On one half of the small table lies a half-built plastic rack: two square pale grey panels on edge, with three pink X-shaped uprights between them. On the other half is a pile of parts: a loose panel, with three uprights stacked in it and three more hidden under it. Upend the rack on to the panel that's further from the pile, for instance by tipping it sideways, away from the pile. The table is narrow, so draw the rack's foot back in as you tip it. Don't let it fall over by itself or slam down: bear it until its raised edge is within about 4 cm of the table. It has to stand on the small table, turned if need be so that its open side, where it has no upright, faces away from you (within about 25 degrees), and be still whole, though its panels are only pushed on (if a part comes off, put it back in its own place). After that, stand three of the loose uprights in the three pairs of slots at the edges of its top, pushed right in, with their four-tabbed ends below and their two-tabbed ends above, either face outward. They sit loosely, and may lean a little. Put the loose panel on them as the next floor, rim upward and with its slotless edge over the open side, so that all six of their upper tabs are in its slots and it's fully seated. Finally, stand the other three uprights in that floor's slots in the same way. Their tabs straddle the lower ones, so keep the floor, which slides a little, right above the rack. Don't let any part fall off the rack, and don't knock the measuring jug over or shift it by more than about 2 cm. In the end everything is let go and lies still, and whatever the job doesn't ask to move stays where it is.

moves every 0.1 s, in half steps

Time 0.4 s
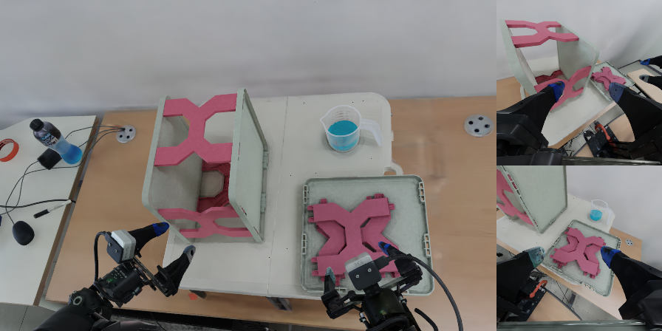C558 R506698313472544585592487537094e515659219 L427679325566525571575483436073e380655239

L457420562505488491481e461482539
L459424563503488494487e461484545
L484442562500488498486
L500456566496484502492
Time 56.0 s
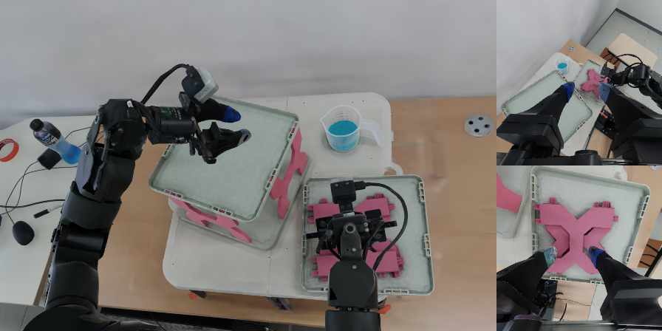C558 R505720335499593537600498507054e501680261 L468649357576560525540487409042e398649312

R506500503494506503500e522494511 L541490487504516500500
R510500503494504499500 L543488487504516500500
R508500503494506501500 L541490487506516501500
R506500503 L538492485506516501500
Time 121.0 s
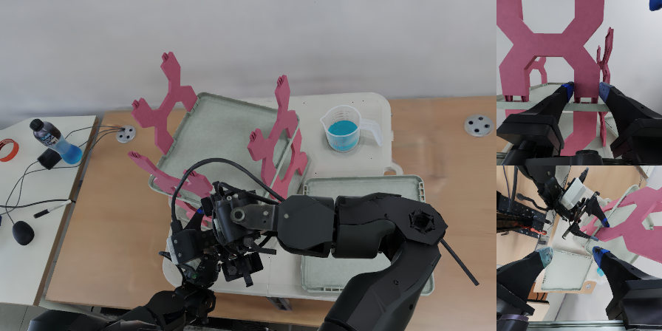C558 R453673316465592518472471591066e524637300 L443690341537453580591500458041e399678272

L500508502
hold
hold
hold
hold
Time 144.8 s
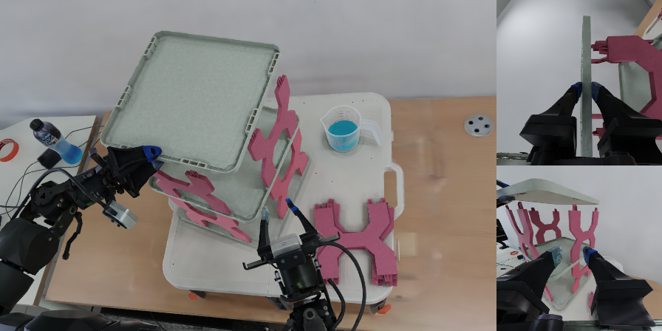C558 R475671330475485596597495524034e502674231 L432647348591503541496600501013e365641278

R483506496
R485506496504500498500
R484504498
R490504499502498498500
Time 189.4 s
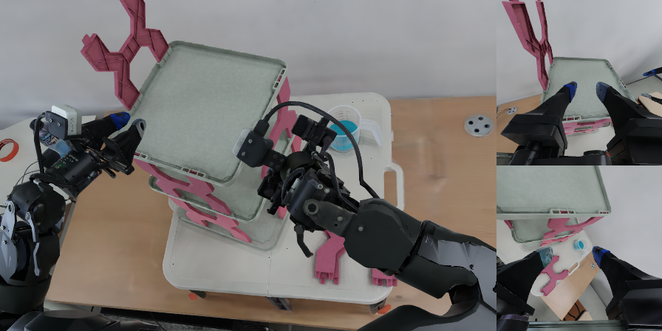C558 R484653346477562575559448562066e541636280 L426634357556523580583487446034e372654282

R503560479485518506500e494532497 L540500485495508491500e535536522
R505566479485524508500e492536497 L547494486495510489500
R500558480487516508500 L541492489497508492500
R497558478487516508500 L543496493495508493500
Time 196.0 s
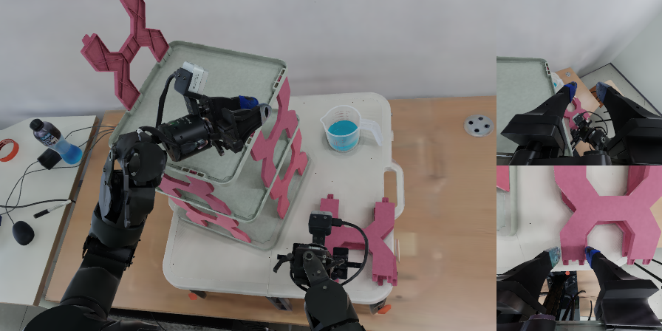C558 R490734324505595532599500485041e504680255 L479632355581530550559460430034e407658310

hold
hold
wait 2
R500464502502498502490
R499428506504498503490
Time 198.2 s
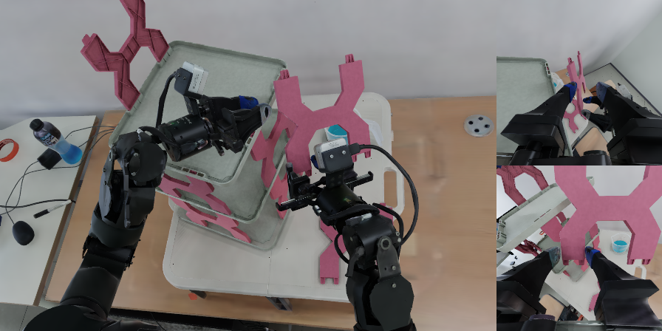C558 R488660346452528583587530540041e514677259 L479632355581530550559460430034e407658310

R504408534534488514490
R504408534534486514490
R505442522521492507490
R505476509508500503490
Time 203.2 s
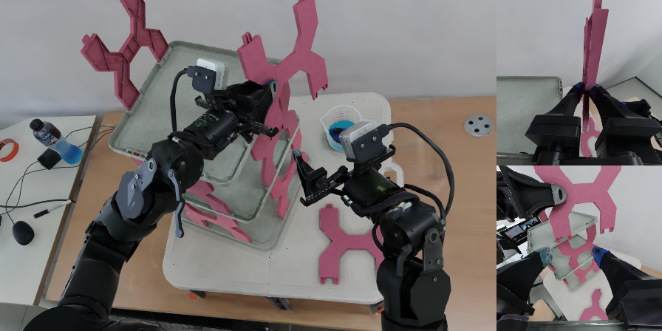C558 R495645344442512580581522555066e521673261 L483630363564520574577478439008e410653313

R498496514501496490500 L467470496525478507493e503508496
R498498512501494492500 L469470496525478507493e509514493
R500498514499496492500 L477476491519482504493
R499500508499498494500e496500519 L498482486512494501493
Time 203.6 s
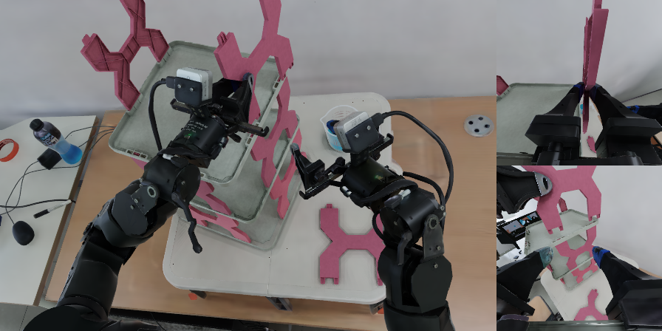C558 R494644347440516578580517558066e523671265 L474623363548509587588493452008e409654313

R499498508499496494500e496500519 L497488488512492502493
R497498510499496494500 L485490496514486502493e519524488
R499496510 L491494495510492503493e524530485
R499500504 L507510493
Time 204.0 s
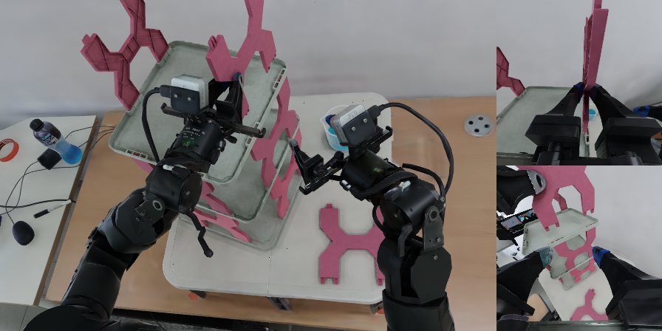C558 R494643348439517577579514559066e523671268 L470622363540503592592500460008e410657311

R500502504500498496500 L517512488498504496493
R499502504 L513512490e526532479
R499500504 L513512490e531538474
R500500504500498496500 L515516492497506494493
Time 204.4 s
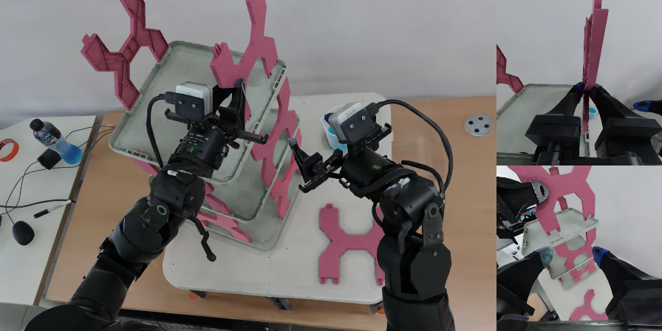C558 R494643349438518577579513560066e523670269 L470626363540503592592501460008e412662308

R501502506 L513512492499504494493
R500502504 L513508492
L513502492e526518485
L513498492e527516487
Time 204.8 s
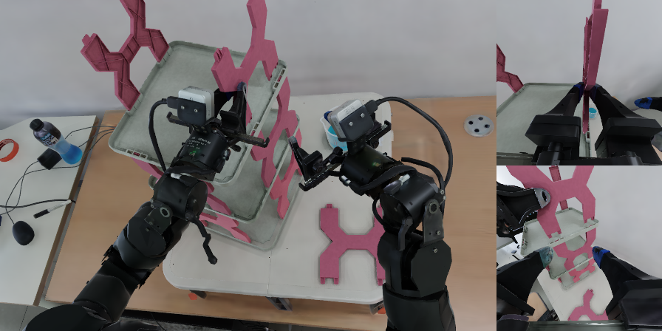C558 R494643349438518576578513561066e523670269 L470627363540502592592501460008e413664305

L513498492497504494493
L511496493
L511494493
L513496492
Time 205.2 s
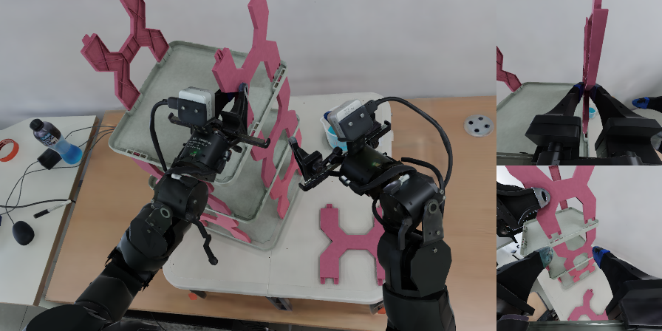C558 R494643349438519576578512561066e523670270 L471627363541502591591500459008e415665305

L509496495
L506498497
hold
hold
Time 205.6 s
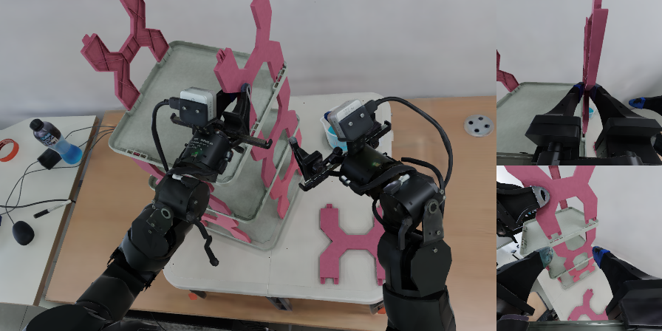C558 R494643349438519576579512561066e523670269 L472627362541502591591499459008e415665305

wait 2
L498502498
L496504497502500500493
L496506499
L496508500e506514485
L496510502e508514485
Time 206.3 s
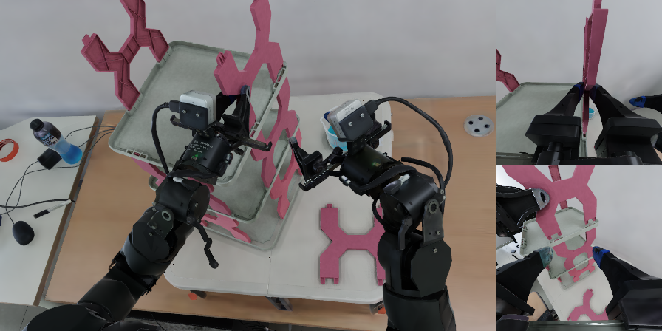C558 R494643349438519576579512561066e523670269 L471628362542501591591499458008e416667303

L500508500
L500504500
hold
hold
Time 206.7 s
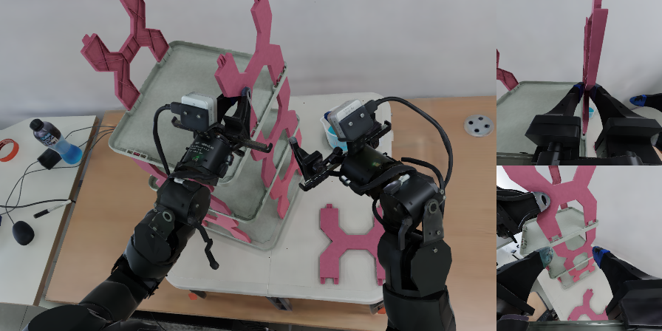C558 R494643349438519576579512561066e523670269 L471629362542501591591499458008e416668302

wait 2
L500502500
L500506500
L500508500
L500508500
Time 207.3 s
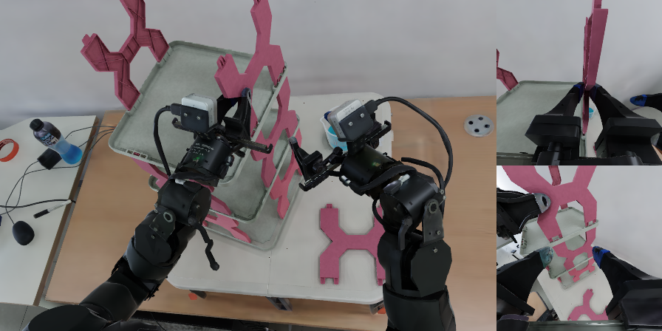C558 R494643349438519576579512561066e523670269 L471629362542501591591498458008e416668301

L500508500
L500510500
L498510500
L498508500
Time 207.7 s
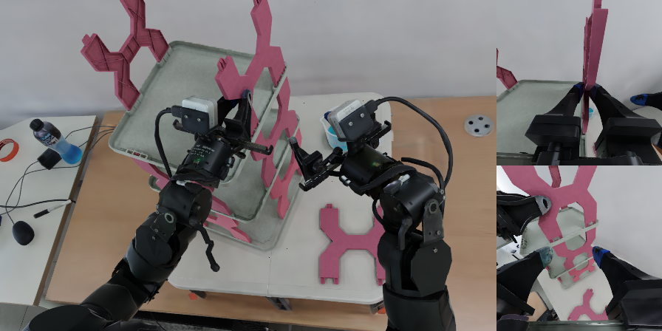C558 R494643349438519576579512561066e523670269 L471630362542500591591498458008e416669300

L498506500
L498504500
L498504500
L498504500
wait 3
L498502502
hold
hold
L496504502
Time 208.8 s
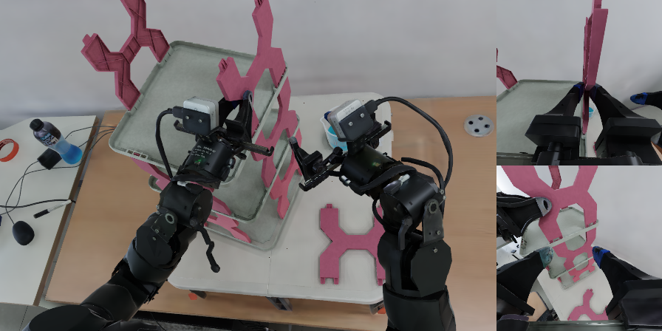C558 R494643349438519576579512561066e523670269 L471631361542501591591498458008e416669300

L496508502
L494510503
L494508501
L496508500
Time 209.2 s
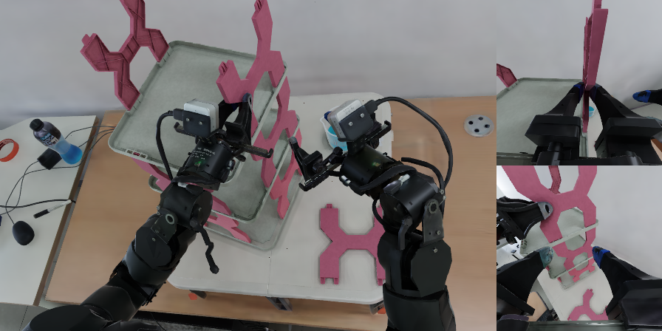C558 R494643349438519576579512561066e523670269 L471633362542501591591499458008e415670299

L496506500
L496504502500500500527
L498502502500500500527
L498500500500500500520
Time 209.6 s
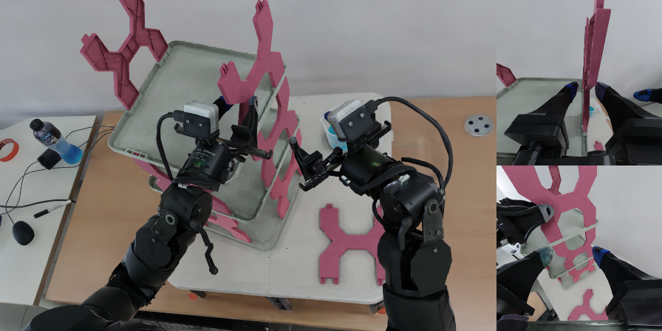C558 R494643349438519576579512561066e523670269 L471633362542501591591499458032e414670299

hold
hold
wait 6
R510528501494506497500 L494502487504500498500
R520558500487512494500 L487504473508500497500
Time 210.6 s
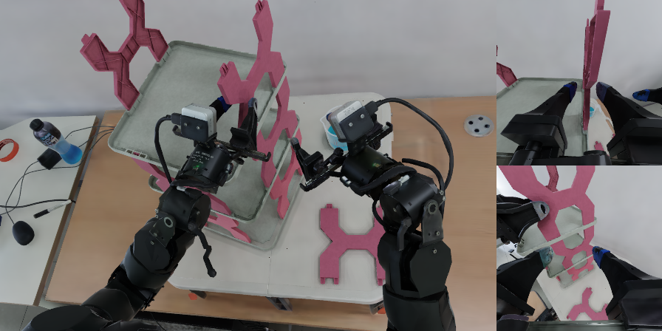C558 R495646350441522577580512558066e523670268 L469633360542499591591499458034e413671297

R522566497485514494500 L486506469508500497500
R522566495487514496500 L485506460511500495500e488528449
R524568497487514496500 L482506450515500494500e486532433
R522566497485512496500 L482512450513500494500
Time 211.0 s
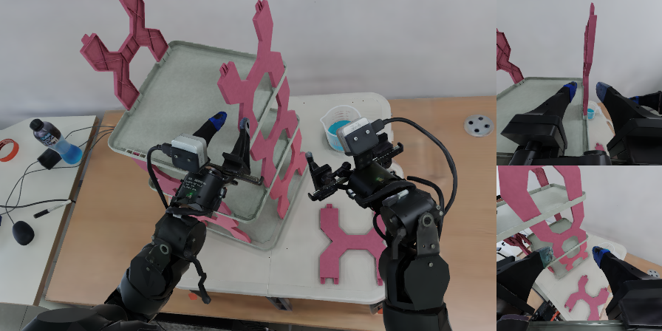C558 R499658349449532580586512550066e522672263 L466634353542490590591499458034e410676289

R520566498485514496500 L489504463516500500506
R522570497485514496500 L499502472519500508506
R520568496486512498500 L503498477519498508500e496510470
R520568498485514496500 L506498481519498510506e502510469
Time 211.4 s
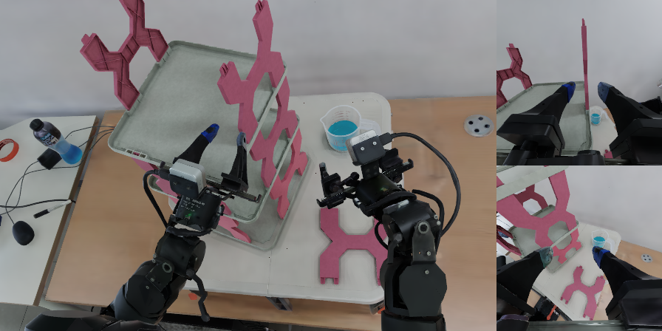C558 R505672349460543581591512539066e520673259 L464634347541478589591510461040e406678282

R520572498485514496500 L508498481521500507505
R516568496488512498500 L508494483519500506500
R518568496486514498500 L510500483517498508506
R518572496485514496500 L508498483522498511506
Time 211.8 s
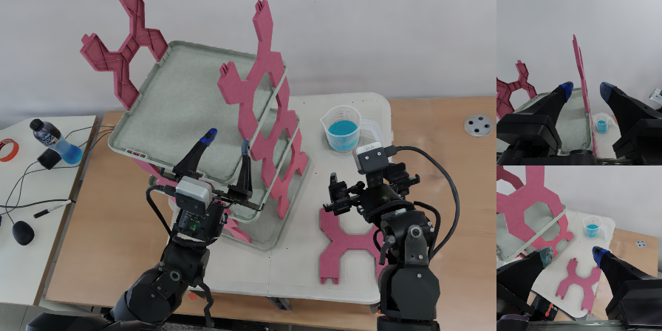C558 R510685349470551580595510529066e518675257 L465632343541467585591521464048e405678278

R518566496485514496500 L508502485519500510500
R518568496485514496500 L506502487519498510506e500504482
R518570498487514496500 L506500485522496511506e502504480
R515568494486512498500 L506500487517498508500
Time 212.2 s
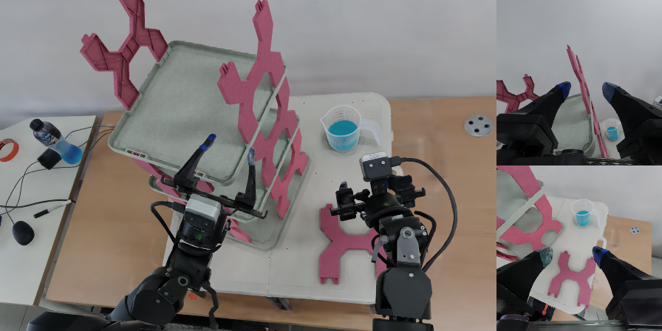C558 R514698349481560578598508518066e516676256 L466631340543457579589533469055e403678276

R515568494486514498500 L506494485519498508506
R520570498485514496500 L506496483521498509506
R516566498487512496500 L506500485519498510500
R518564500487514496500 L506502485519498510506e500502486
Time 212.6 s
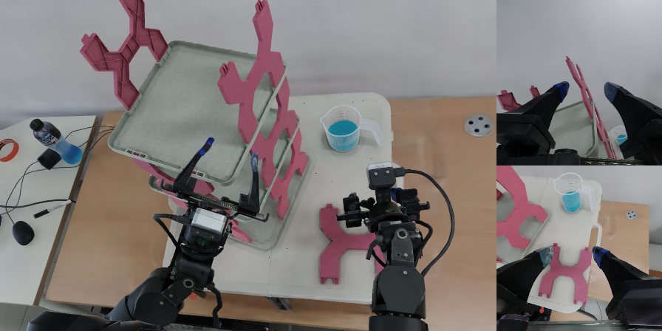C558 R519711348491568572600505508066e515676258 L467630336545448573587543476062e402678275

R516564500487514496500 L508500483521498509506e502504486
R514560500487512496500 L504500487517498508500
R506534501494508499500 L503496494510498503500
R504526503496506499500 L503498494509498505506
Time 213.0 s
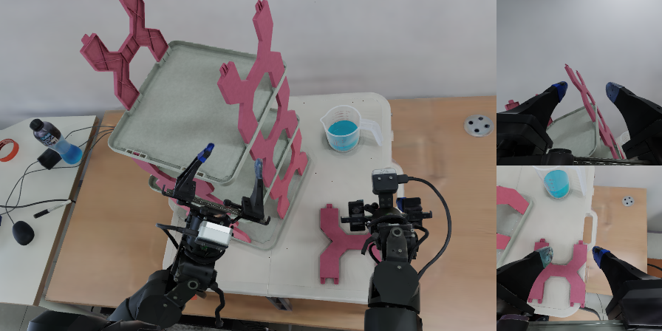C558 R523721348498574568600502500066e513677261 L468629334547443568585549482068e401678274

R506528503496506499500 L503500494511498505506
R504532501494506499500 L503498494511500505500e505502489
R502524502496506499500 L503500494509500505500e506504487
R500518502
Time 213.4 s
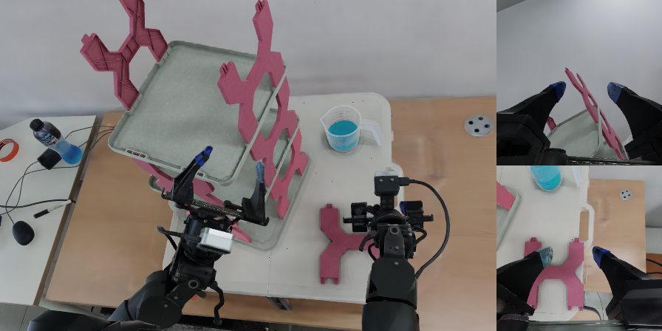C558 R524726348503576565600500496066e512677263 L468629333549441564583554486072e401678273

R500516502498502500500 L504496498504498500500
R500516500498504500500 L503496496506498499500
R498514502498504500500 L503496496506500499500
R498514502 L503496496
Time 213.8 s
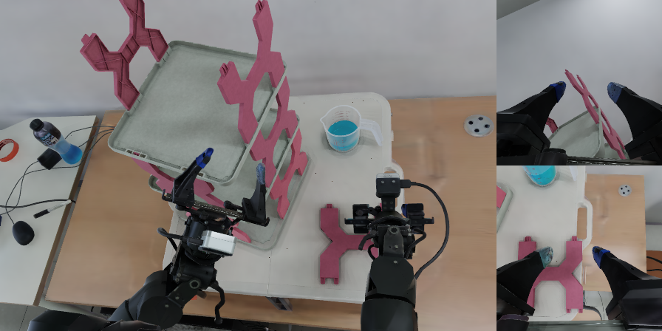C558 R526729348504577563600499494066e512677264 L468629332550440562582555488072e401678273

R499510504498502500500 L504496498504500500500
R496506502 L502496498
R494502503 Le513504490
R494500503 Le513504490
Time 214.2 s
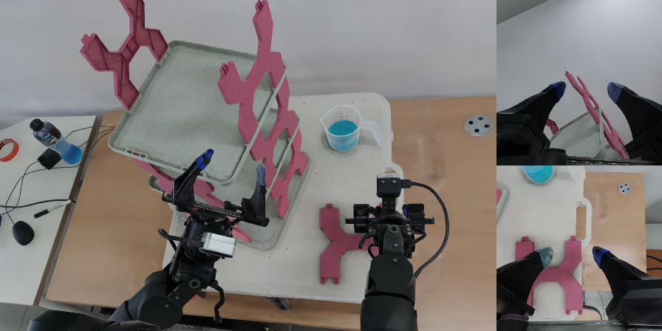C558 R526730348505578563600499493066e512677265 L468629331551439561582557489072e401678272

R494500503 L500496502
R494500503 L502494500
R494500501 L502496500
R496500500
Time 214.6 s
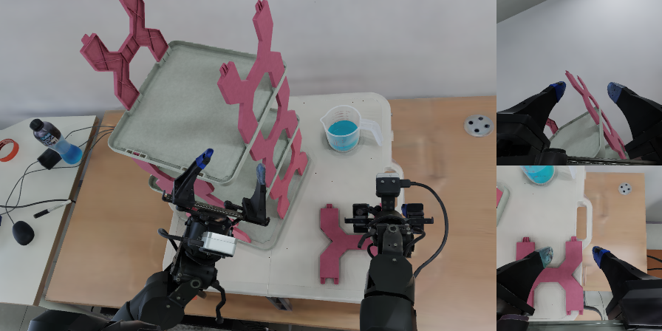C558 R526730348505578563600499493066e512677265 L469629332550439561582555489072e402679272

hold
hold
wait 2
R496524500
R492548501
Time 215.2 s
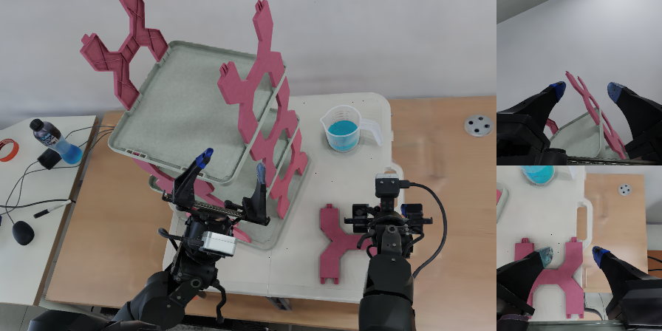C558 R525733349505577563600499492066e511677266 L469629332549438561583555489072e402679272

R492556497498498500500
R494544501
R500534502
R498530502
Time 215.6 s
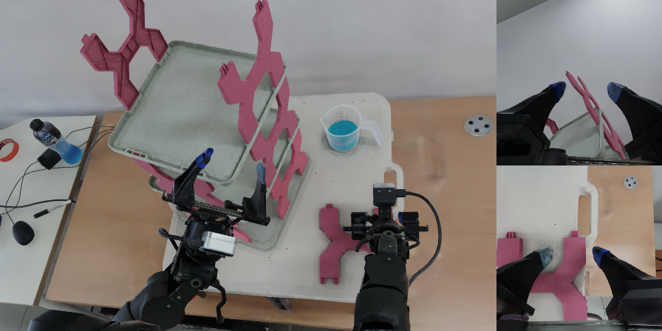C558 R524742348505578563600499493066e510676270 L469629332550438561583555489072e402679272

R500516502500500500460
R498504502500500500460
R500496504502500500460
R500498502502500500460
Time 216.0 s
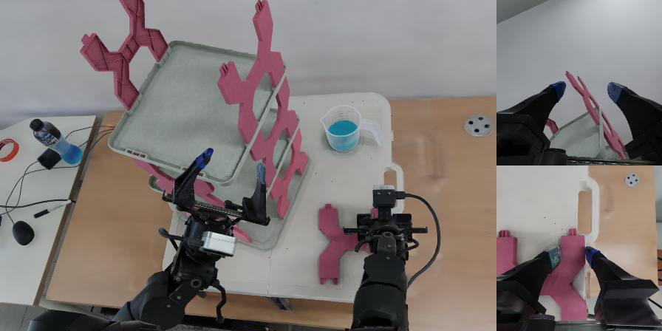C558 R524743348505578563600499493041e509676271 L469629332550438561583555489072e402679272

R500498502500500500460
R500500502500500500460
R500488502
R500476502
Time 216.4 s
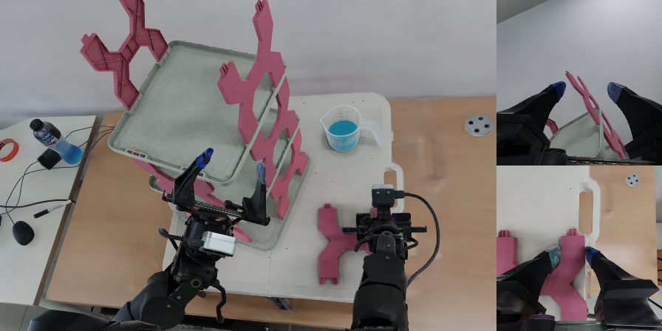C558 R524743348505578562600499494041e509676271 L469629332550438561583555489072e402679272

R502462502
R506456497
R510470497
R508488497
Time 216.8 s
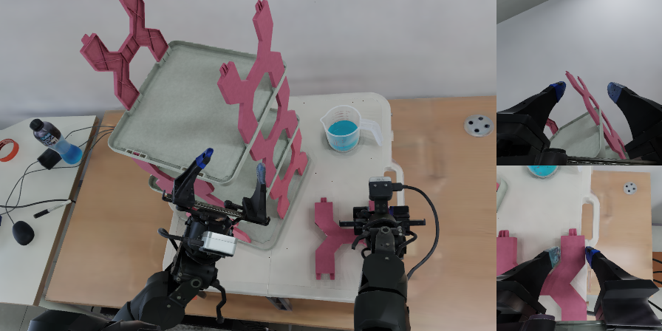C558 R522735349504577563600499495041e510677267 L469629332550438561583555489072e402679272

R507502495
R507502495
R508500497
R508500497
R506500497
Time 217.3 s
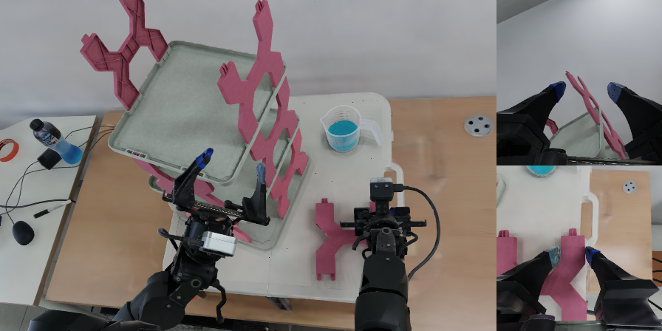C558 R523735349505577563600499494041e510677267 L469629332550438561583555489072e402679272

R504502498
hold
hold
R500464500504500501490
R500430500506502501490
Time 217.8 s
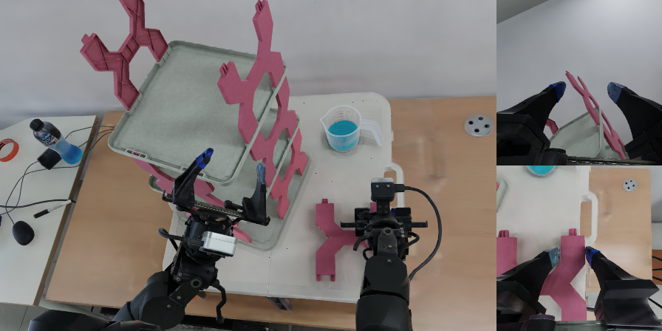C558 R523732348504578563600500493041e510677265 L469629332550438561583555489072e402679272

R502416502522506501490
R500422500533508504490
R501434488535510506490
R503432490537510504490
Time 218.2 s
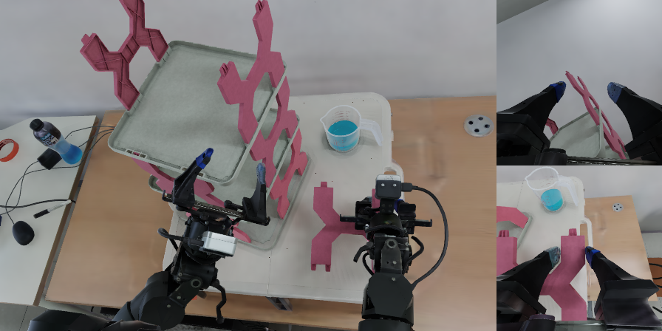C558 R524716348507562578599505488041e510678255 L469629332550438561583555489072e402679272

R501430492537510504490
R499432492535510506490
R495432493537510507490
R497432492537512507490
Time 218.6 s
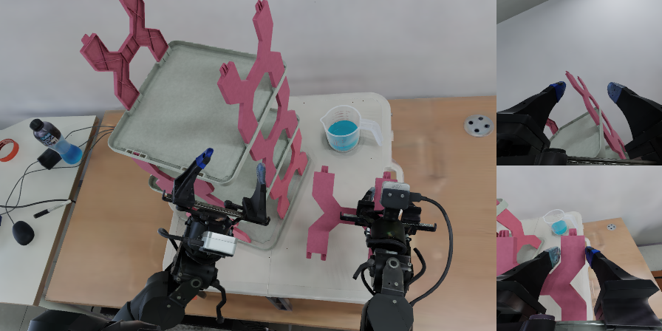C558 R525704347511543590598510483041e508678248 L469629332550438561583555489072e402679272

R497434490535512508490
R497430492537512507490
R499430492537510507490
R499430492537510506490
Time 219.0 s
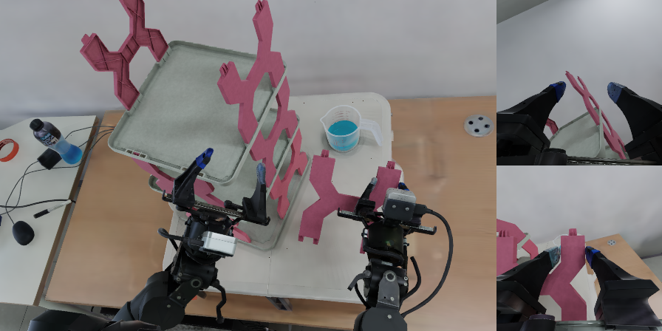C558 R525688345518516597595521479041e503679243 L469629332550438561583555489072e402679272

R499430492537512506490
R497430492537512507490
R495426489537512507490
R492422485537512506490
